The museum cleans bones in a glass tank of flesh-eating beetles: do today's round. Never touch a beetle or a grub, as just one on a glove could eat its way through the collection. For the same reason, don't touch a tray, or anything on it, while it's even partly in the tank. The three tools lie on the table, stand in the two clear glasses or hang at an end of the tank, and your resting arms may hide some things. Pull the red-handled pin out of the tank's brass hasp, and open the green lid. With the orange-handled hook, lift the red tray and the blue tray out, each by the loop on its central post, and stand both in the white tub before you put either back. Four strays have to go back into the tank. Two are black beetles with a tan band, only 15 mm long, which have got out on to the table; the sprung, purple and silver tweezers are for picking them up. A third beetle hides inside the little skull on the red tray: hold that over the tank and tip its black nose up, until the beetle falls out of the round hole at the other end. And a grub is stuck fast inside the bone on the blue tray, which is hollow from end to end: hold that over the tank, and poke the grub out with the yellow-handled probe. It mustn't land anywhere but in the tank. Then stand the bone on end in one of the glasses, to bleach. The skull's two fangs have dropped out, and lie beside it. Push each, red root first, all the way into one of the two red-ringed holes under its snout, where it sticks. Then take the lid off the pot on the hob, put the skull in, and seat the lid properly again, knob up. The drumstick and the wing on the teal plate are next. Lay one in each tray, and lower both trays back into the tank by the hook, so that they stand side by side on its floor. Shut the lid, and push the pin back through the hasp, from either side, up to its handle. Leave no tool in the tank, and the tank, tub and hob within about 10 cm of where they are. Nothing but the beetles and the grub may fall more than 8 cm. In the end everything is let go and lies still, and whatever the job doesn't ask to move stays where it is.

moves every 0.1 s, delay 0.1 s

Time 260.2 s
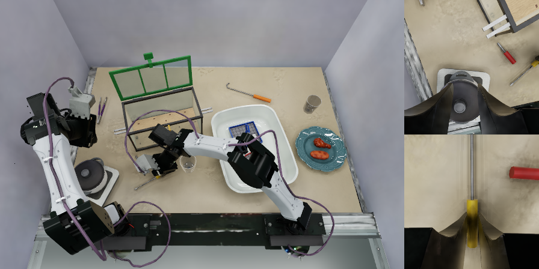C562 R460741334444576467448498585013 L409692350512582556597501477032

R500500498
R500500498498499500519
R501500498498499499519
R500499498498499500517
R500499497
R501500496
R501500496
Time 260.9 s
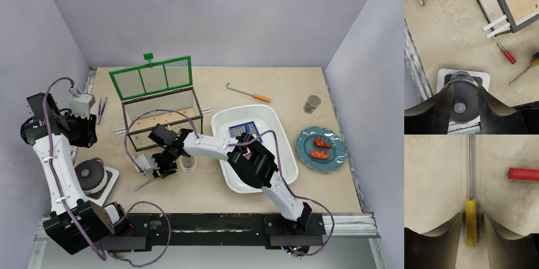C562 R459741334444576467447498585031 L409692350512582556597501477032

R501500496
R502501497
R502501497
R502501497
R502501497
R502501498
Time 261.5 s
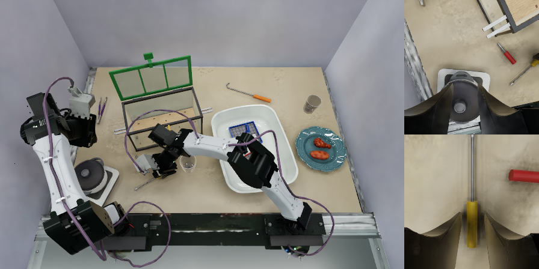C562 R459741333444575466447498585031 L409692350512582556597501477032

R502501498
R502501499
R502501499
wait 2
R498471504502502502500
R494442509505504504500
R498426509506503504500
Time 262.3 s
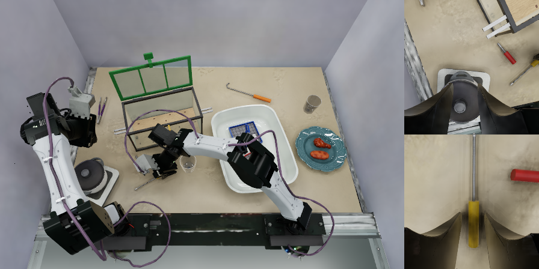C562 R459740333444575466447499585031 L409692350512582556597501477032

R505416509507502504500
R526425512508504498500
R544440515508506493500
R569462521509509484500
R588476526510510478500
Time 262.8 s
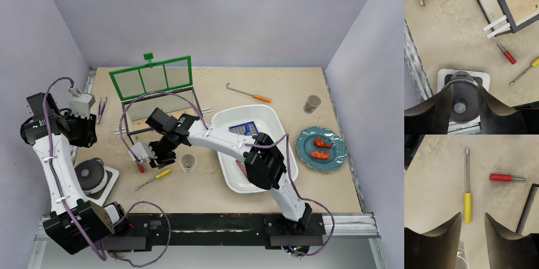C562 R461717336442576470448493585031 L409692350512582556597501477032

R598479530511511475500 L510503496499504501500
R603479530512511474500 L519507493498507502500
R603484531513511474500 L535520488495512503500
R603491531514510473500 L546534482492515504500
R600503533515510474500 L556549477487519506500
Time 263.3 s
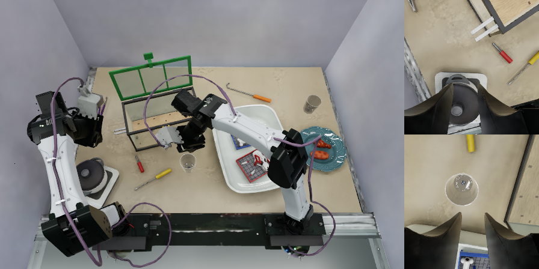C562 R491709348458589486459495591031 L416693350516583554595503468032

R595512537516509475500 L559555477485520508500
R592520537516509476500 L559558478485521510500
R589522538516508477500 L557560478485521512500
R577518535516507480500 L555560480486520512500
R566513534516506482500 L554560482485520513500
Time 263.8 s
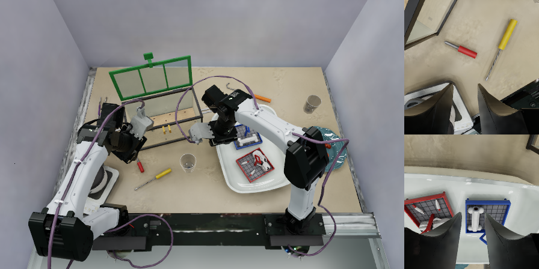C562 R524717360483599499469495595031 L443712341523593530576503435032

R549505527515503486500 L550549489489516511500
R537501521513502489500 L546537495494514508500
R525496514511501493500 L532526498497508505500
R516493510509501495500 L521518499498505504500
R510500504504500496500 L509510500
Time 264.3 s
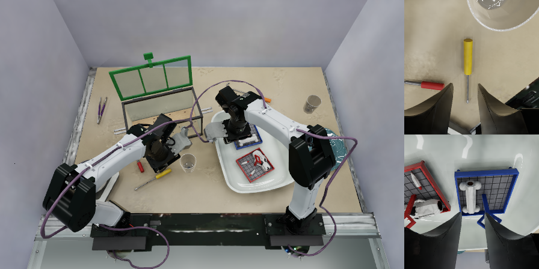C562 R538722367495600508471491595031 L464728337518598511555499416032

R507509499499500497500 L502504501
R507509498498500497500 L496506497500500502500
R508509498499501496500 L493510494499501503500
R508508498499501496500 L492510493499501503500
R508505498500501497500 L491510491498501503500
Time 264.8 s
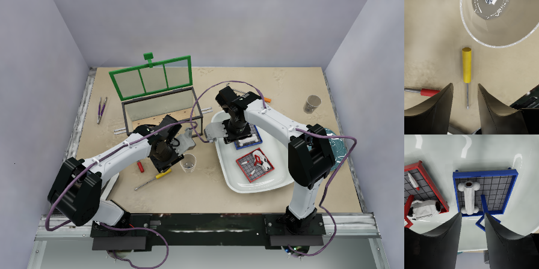C562 R538723367495600508471491595031 L466730338517598512554501416032

R508505498500501497500 L490510490497501503500
R508505498500501497500 L491509490497501503500
R508505498500501497500 L491508490497501503500
R508505498500501497500 L490508490497501503500
R508505498500501497500 L490508490497501504500
R507504499500501497500 L490508490497501504500
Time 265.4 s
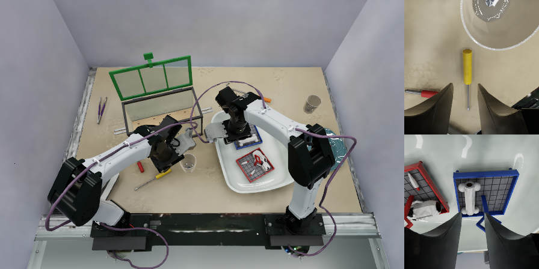C562 R538723367495600507471492595031 L466730339518598512554501416032

R506501501 L490508490497501504500
R504499502 L490508490497501503500
R504499502 L490508490497501503500
R504499502 L491507491497501503500
R504499502 L493505493498500502500
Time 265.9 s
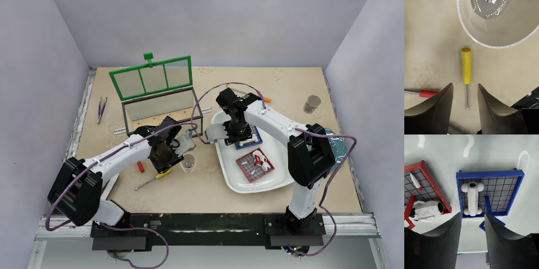C562 R539724366496600507471493595031 L465731338517598511553501416032

R504499502 L493505493498500502500
R503499502 L493505493498500502500
R503499501 L493505493498500502500
R502499501 L493505493498500502500
L493505493498500502500
L494504494
L496501497
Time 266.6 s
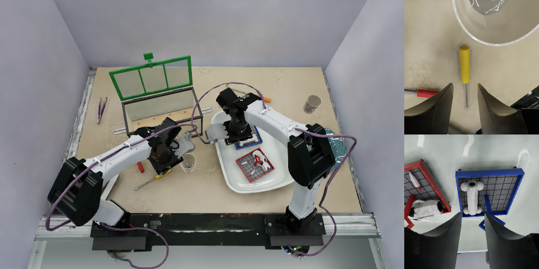C562 R539724366497600507471492595031 L464732336516598510553500415032

L498499499
L499498499
L499498499
L499498499
L499498499
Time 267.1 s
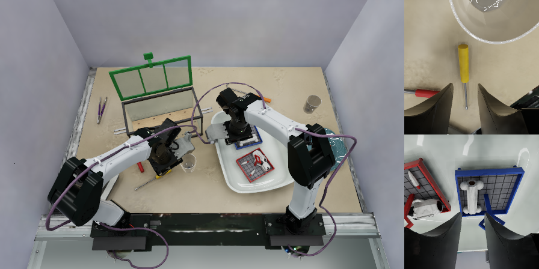C562 R540724367497600507471492595031 L464733336516598509553500415032

L499498499
L499498499
L499498499
L499498499
L499498499
L494506499499499501500
L490515499499497501500
L490524500499497501500
L494529503
L502526506
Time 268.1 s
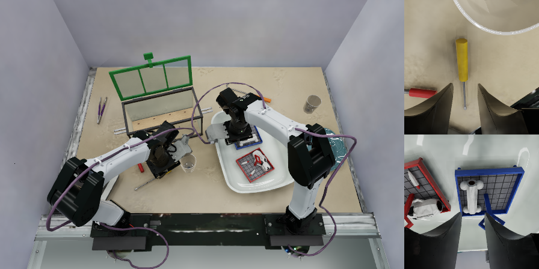C562 R540724367497600507471492595031 L461736334513599508554499416032

L507524507501498499500
L507517508502499498500
L507511509502501498500
L505507508
L505506506
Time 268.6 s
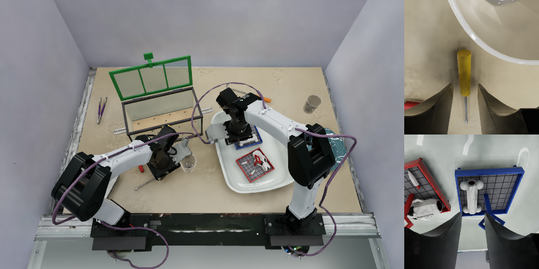C562 R540724367497600507471492595031 L461742335514599509554500416032

L504506504
L503505503
L503505502
L502505502
L502505502
L502505502
L502505502
L502505501
L503505501
L502505501
L502505502
L502505502
L502505501
L502505501
L502505501
L502505502
L502505502
L502504501
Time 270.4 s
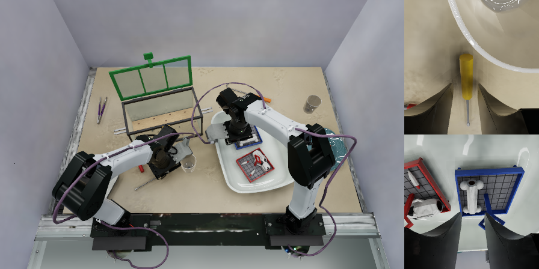C562 R540724367497600507471492595031 L462743336514598510554501416032

L502503501
L501501500
L500499500
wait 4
L500499500500500500467
L500499500500500500467
L500499500500500500479
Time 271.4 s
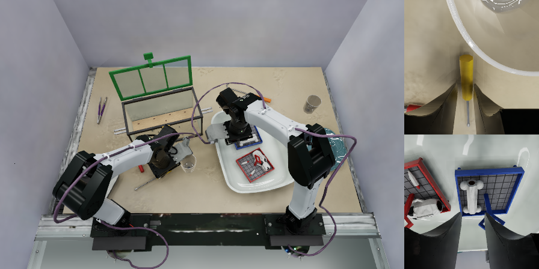C562 R540724367497600507471492595031 L462743336514598510554501416017

L500499500500500500488
L500499500500500500488
L500499500500500500488
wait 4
L501499501501500500514
L501499501501500499508
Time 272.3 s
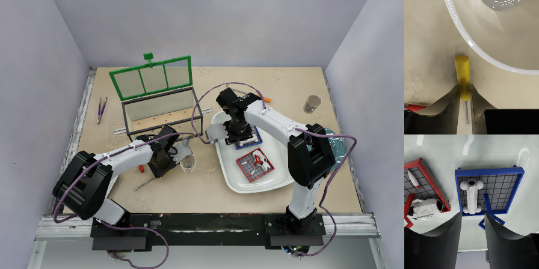C562 R540724367497600507471492595031 L461743336514599509554500416013

L501499501501500499506
hold
hold
hold
hold
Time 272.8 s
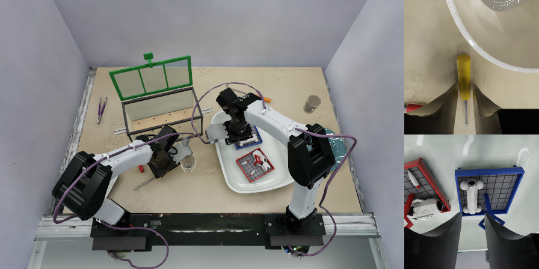C562 R540724367497600507471492595031 L462743336514598510554501416020

hold
L502506503
L503511505
L503510505
L502510503
L498506498
L496503494
L496503494498500501480
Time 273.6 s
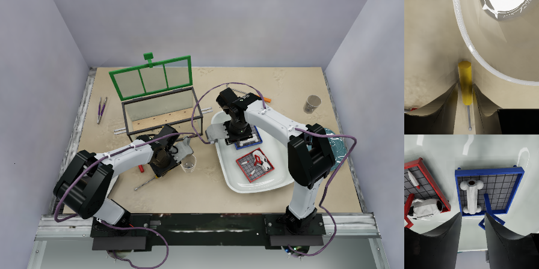C562 R540724367497600507471492595031 L463743338516598512553502416020

L496503494498500501480
L497503495498500501487
L497503496498499502487
L497503496498499502487
L497503496
L497503496
L497503496
L497503496
L497503496
L497503496
L497503496
L497503497
L498503497
L498503497
L498503497
L498503497
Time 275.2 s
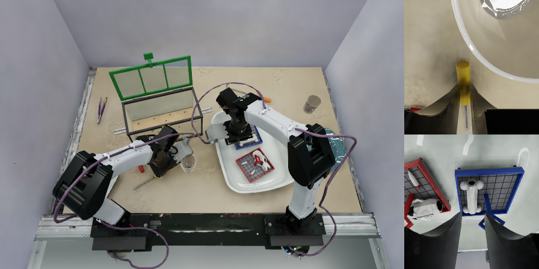C562 R540724367497600507471492595031 L462743337516598512554502416013

L498503497
L499503497
L498503497
L498503497
L498503497
R502508501 L504488502500501498490
R504516503 L510474506501501495490
R506524503 L509460506501501495490
R508530503 L511447509503501495490
R507532504 L512439510505501494490
R504532506 L509440506504501494490
R503531506 L506451502502501496490
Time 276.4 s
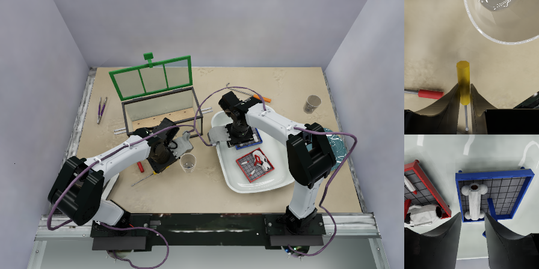C562 R542729367497600508472492596031 L463732338515598511554501416013

R503531506 L504461500501501496490
R504525503 L500478497500501499490
R503519502 L496491495499500501490
R503514501 L498493498
R502513500 L501493502
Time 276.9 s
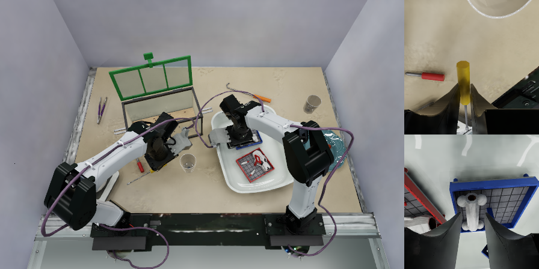C562 R542735368497600509472491596031 L461725336513599508554500416013

R503512499 L502493504503500498490
R504513498 L503492505504500498490
R504513498 L503493505504500497490
R504513498 L503493505504500497490
R504512498 L503493505504500497490
R504512498 L504493505504501497490
R504512498 L503493505504501498490
R504512498 L503493505504501498490
R504512498 L503493506504500497490
R503511498 L503493506504500497490
R502508498 L503493506504500497490
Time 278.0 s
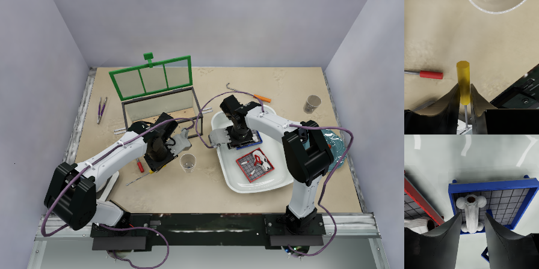C562 R543736368497600509472490595031 L461725335512599507554499416013

R500504500 L503493505504501497490
L503493505504501498490
L503493506504501498490
L503493506504500498490
R500502500 L503493506504500497490
R500504500 L504493505504500497490
R500504500500500500469 L504493505504501497490
R500503500500500500469 L504493505504501497490
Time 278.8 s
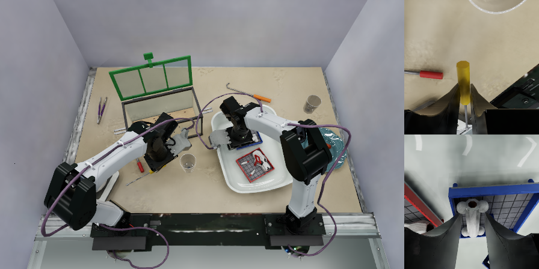C562 R543738368498600508471492595026 L461725335512599507554499416013

R500502500500500500479 L503493506504500497490
R500502500500500500483 L503493506504500497490
R500501500500500500483 L503493506504501498490
R500502500500500500483 L503493505504501498490
R500501499 L503493505504501497490
L503493505504500497490
L503493506504500497490
L503493505504501498490
L503493506504501498490
L503493505504501497490
L503493505504500497490
L504493505504500497490
L503493506504501498490
L503493506504501498490
L503493506504500497490
L504492505504500497490
L504493505504501497490
L503493505504501497490
L503493506504500497490
R496478498503501502490 L504477512509500492490
R491455497506501504490 L506462518513500486490
R494444491506502503490 L498445524519499480490
R498436487507502502490 L492433528523499476490
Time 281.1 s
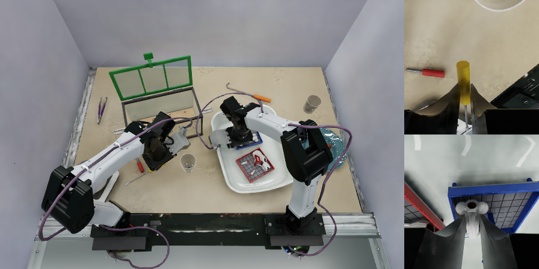C562 R543736368497599510471490595017 L460722336516598511556500417013

R499437482505502501490 L485421532527500473490
R502444478503502500490 L481413533530501471490
R498448475499502502490 L481408533532503470490
R493449474498502505490 L482406532534505470490
R481454484496503511490 L492404534535506469490
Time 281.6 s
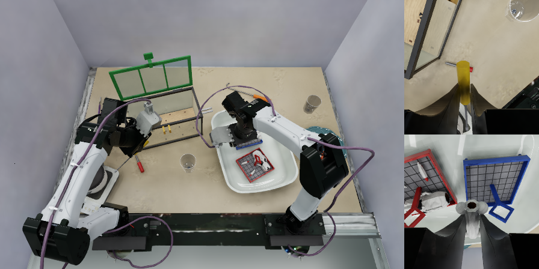C562 R543719362495599513472486595017 L448697346538583541567506426013

R472459492495505516490 L500402537537507469490
R452458505495505527490 L514410538536507469490
R436456514495506536490 L523417541535507469490
R424454519494506542490 L530422541534506472490
R418451520493505546490 L531424540533504475490
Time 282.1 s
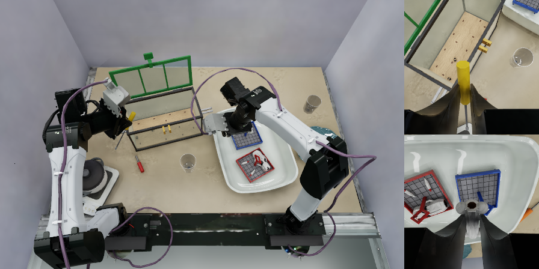C562 R530705364474596512479482596017 L445674358558550564572504431013

R412446520493505549490 L530427538531501477490
R408441518493503551490 L530426537530501478490
R408445517492504550490 L528424535531500477490
R411449517491504549490 L525422536531498477490
R418453517493504547490 L522424537530496477490
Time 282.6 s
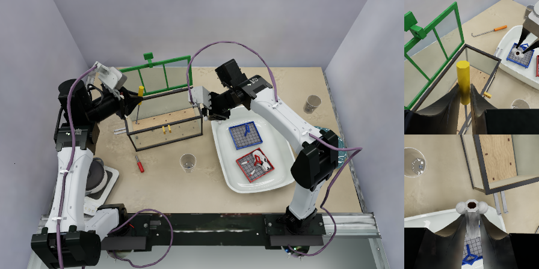C562 R504694372432573510497484599017 L455659371566517573574501433013

R421454516495502545490 L521424536530495477490
R428461513497501541490 L515435529528495480490
R432463513498500539490 L510447521525495482490
R438469515499502536490 L503464511521496487490
R443471517501503535490 L500476505518496491490
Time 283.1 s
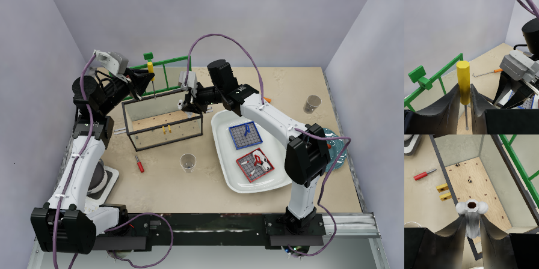C562 R481690380410540513512493599017 L463648384564489576576497435013

R445474516502503534490 L498477500515497495490
R447475514502503534490 L499474498514498497490
R455466512504502531490 L496478500511498499490
R462456511506502529490 L494486502508497501490
R475452507507501522490 L494489502506497502490
